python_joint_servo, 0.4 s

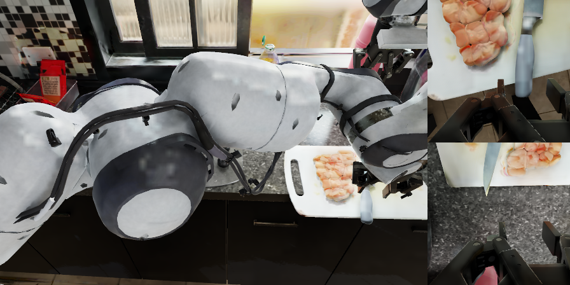R joints -1 11 4 -109 -2 121 0, 604 -360 242, 0 0 -100, -1 100 0, 46. L joints -63 54 -7 -64 17 122 116, 348 -334 104, 19 -4 -98, -21 -98 0, 52. Camera -103 0 713, 70 7 -71, 7 -100 -3
right.servo_j([-0.012, 0.196, 0.062, -1.907, -0.028, 2.111, 0.009])
right.gripper.move(0.046)
left.servo_j([-1.091, 0.934, -0.114, -1.112, 0.293, 2.132, 2.020])
left.gripper.move(0.052)

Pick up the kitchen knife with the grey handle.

left.servo_j([-1.104, 0.992, -0.116, -1.025, 0.305, 2.112, 2.053])
